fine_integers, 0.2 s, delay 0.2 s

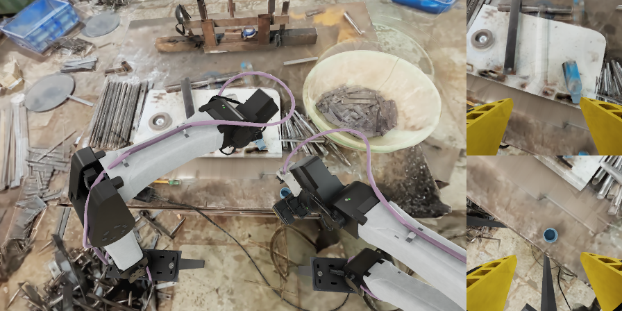R 189 -140 86, 32 25 -91, 63 -78 0, 94. L 359 35 160, 56 18 -81, 30 -95 -1, 94. Camera 14 -36 700, 44 11 -89, 5 -99 -9
18923,-14046,8614,-27753,-9878,-5916,9440,35912,3469,15968,-28596,-4359,-9283,9440

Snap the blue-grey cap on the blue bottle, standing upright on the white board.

18948,-13939,8650,-27769,-9684,-6076,9440,37377,-1289,13142,-27771,-5434,-9655,9440
